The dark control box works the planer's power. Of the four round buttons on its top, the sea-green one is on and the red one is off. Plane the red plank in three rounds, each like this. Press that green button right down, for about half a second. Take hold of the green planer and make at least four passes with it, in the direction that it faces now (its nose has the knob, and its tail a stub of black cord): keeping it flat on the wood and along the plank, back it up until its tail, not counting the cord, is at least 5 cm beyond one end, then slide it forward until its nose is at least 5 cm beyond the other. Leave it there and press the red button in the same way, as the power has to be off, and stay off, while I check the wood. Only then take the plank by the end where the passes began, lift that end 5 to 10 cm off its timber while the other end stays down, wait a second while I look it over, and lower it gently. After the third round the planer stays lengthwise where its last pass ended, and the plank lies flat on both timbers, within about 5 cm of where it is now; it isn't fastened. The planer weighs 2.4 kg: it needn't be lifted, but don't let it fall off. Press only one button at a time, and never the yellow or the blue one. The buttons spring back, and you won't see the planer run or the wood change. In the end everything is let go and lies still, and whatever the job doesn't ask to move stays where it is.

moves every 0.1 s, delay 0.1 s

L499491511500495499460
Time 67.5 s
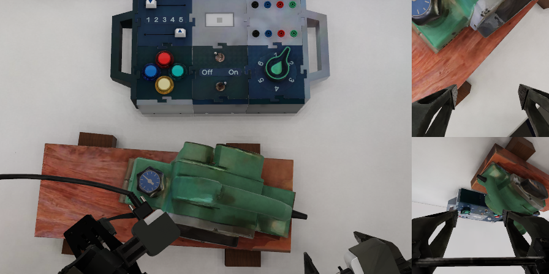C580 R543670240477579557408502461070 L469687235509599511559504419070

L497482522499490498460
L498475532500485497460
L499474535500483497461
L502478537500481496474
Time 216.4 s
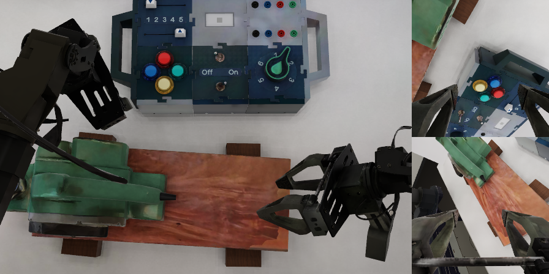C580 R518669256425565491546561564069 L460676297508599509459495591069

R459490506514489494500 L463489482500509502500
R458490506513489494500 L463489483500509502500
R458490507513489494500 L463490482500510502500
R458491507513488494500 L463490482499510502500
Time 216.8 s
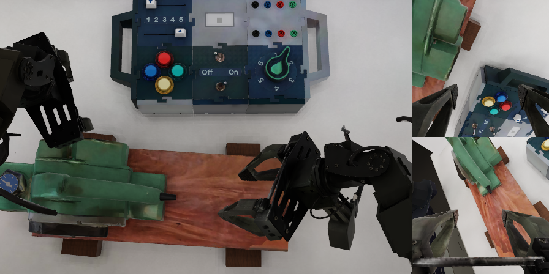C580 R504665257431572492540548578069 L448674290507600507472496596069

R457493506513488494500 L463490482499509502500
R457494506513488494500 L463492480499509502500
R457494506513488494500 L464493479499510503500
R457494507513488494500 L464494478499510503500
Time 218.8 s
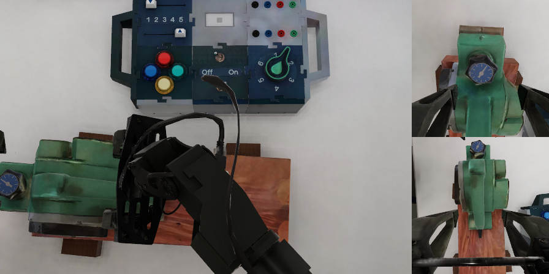C580 R467665260452588502509502600069 L423676263502600500505500600069

R490501501504496500500 L496502496
R492500501503497500500 L496500498
R492498501503497501500 L496500500
R493499500503497501500 L496500500
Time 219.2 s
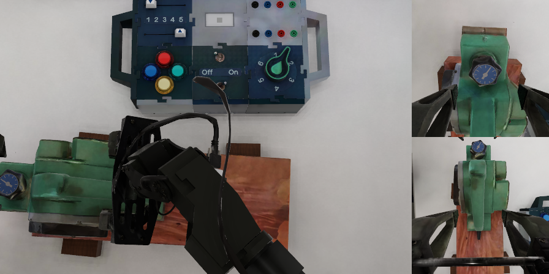C580 R466665260452588503508501600069 L422677263502600499505500600069

R493499501503498501500 L497500500
R493499500502498501500 L497500500
R494499499502497500500 L496500500
R494499500502497500500 L497500500
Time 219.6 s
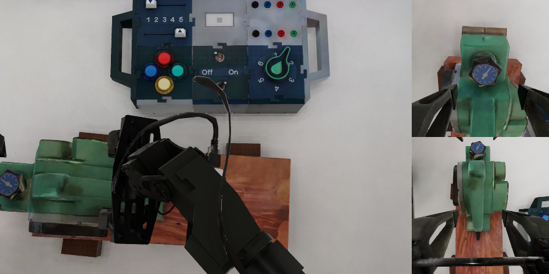C580 R466665261452587503508501600069 L422677263502600499505500600069

R493499500502498500500 L496500499
R493498500503498501500 L496500500
R493498500503498501500 L497500500
R494499500502498501500 L497500500
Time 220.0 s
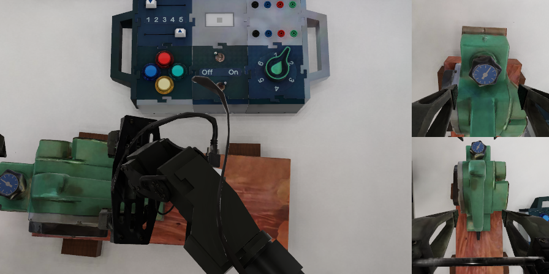C580 R466665261452587503508501600069 L422677263502600500505500600069

R494499499502498500500 L496500500
R495499499502497500500 L496500500
R494498499502497501500 L497500500
R494499500502498501500 L496500500
R487508499502498501500 L495509500
R480517498502497500500 L494519501
R476524497502497500500 L494526500
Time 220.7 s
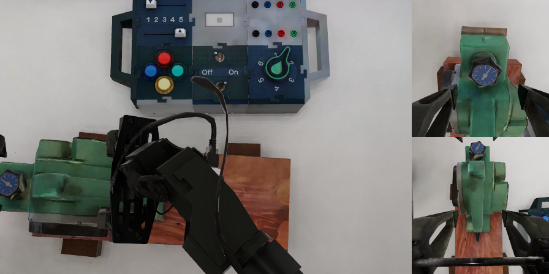C580 R464668261452588503508501600069 L422678263502600501505499600069

R477523498502497500500 L494528500
R481515499502498501500 L495522500
R484512501502498501500 L496519499
R486511501502499501500 L497518499
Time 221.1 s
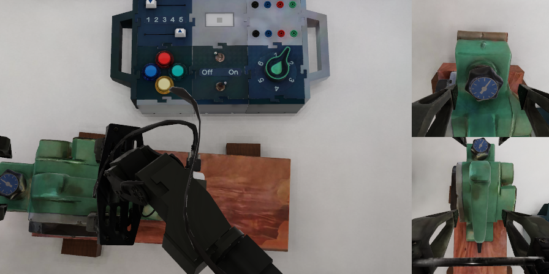C580 R460675260452588502506501600069 L422685263502600501505499600069

R486509501503499501500 L496518499
R486508500502498501500 L497516499
R488507500502498501500 L497513499
R490504501502498501500 L497511498
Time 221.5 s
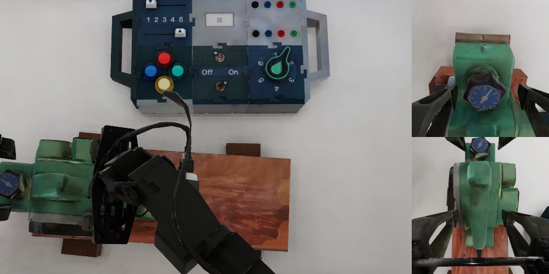C580 R457679260453588502507501600069 L422689263502600501505499600069

R490502500502498502500 L496511498
R489502500503498501500 L496511498
R489503499503498501500 L497511498
R489504498502497501500 L497512498
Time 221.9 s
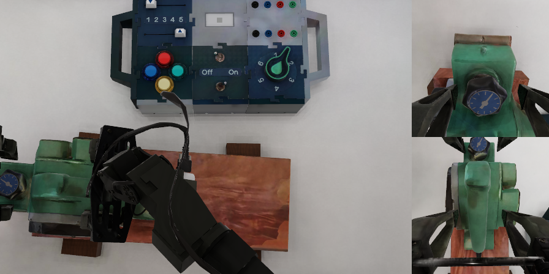C580 R456680260452588503507501600069 L422691263502600501505499600069

R490501499502498501500 L497510499
R492501500502498501460 L497508498499500501460
R492498500503498501460 L497506498499500501460
R492497500503498501460 L497505498498500501460
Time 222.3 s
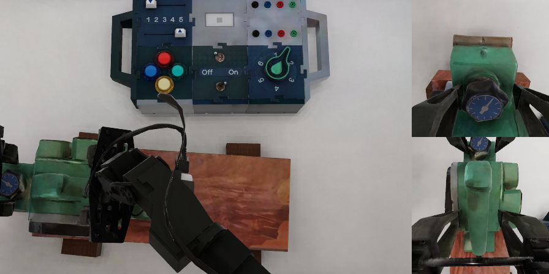C580 R456681261452588504507499600041 L421692262501600500505500600039

R494499497501498501460 L497504501499500501461
R493499497501498501460 L498503501500500500461
R494499498500499501460 L497503501500500500461
R494499498 L497503501
